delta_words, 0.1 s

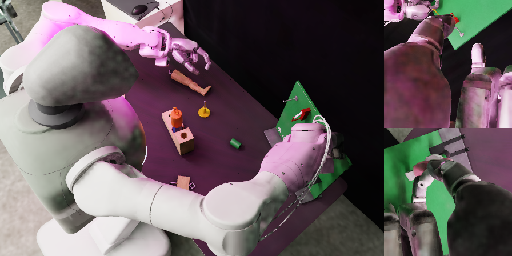R 406 897 400, 33 87 -37, -76 0 -66, 11, tips -43 -86 195, -42 -104 194, -26 -78 97, -6 -81 91, 13 -87 80. L 39 905 789, 50 43 -75, 76 20 62, 35, tips -51 76 194, -51 120 194, -28 80 95, -8 83 91, 11 89 81. Camera 1156, 0 86 51, 100 0 0

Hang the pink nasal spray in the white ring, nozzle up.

R right 0 tipaway 0 open 24t495510504i496489504 L open 3t500500500i500500500
